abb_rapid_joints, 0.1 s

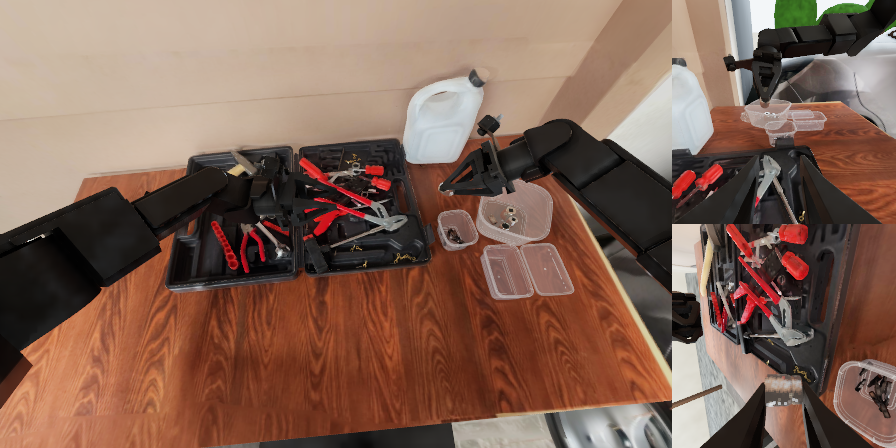R joints -29 37 37 -77 -94 -1 70, 555 -182 148, 3 76 -65, 14 -65 -75, 26. L joints 40 -30 -65 61 18 -54 42, 520 49 166, -1 -100 1, -100 1 0, 32. Torso joints 13. Base. Camera 214 21 617, 49 3 -87, 0 -100 -4
T_ROB_R: MoveAbsJ [-29.0,36.7,37.3,-76.8,-94.2,-1.0,70.0], vmax, fine, tool0;
T_ROB_R: g_MoveTo 26.2;
T_ROB_L: MoveAbsJ [39.6,-29.7,-64.6,61.3,18.0,-54.0,41.7], vmax, fine, tool0;
T_ROB_L: g_MoveTo 31.9;
Set_torso [13.2];
Set_base [0.0,0.0,0.0];

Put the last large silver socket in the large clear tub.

T_ROB_R: MoveAbsJ [-31.6,40.0,39.9,-78.6,-87.1,-3.4,70.2], vmax, fine, tool0;
T_ROB_R: g_MoveTo 11.0;
T_ROB_L: MoveAbsJ [39.9,-30.7,-64.7,61.1,17.2,-54.6,43.4], vmax, fine, tool0;
T_ROB_L: g_MoveTo 31.7;
